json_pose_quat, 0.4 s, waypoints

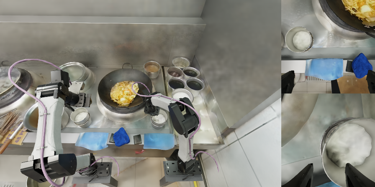R 355 -112 114, 22 -15 -96, -26 -96 9, 39. L 276 299 366, 46 -2 -89, -3 -100 1, 90. Camera -128 -9 917, 64 -2 -77, -2 -100 1
{"right": {"position": [0.355, -0.112, 0.114], "rotation": [0.063, 0.983, -0.123, 0.122], "gripper": 0.039}, "left": {"position": [0.276, 0.299, 0.366], "rotation": [0.007, 0.971, -0.015, 0.237], "gripper": 0.090}}

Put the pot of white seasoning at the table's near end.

{"right": {"position": [0.359, -0.111, 0.066], "rotation": [0.059, 0.983, -0.124, 0.121], "gripper": 0.038}}
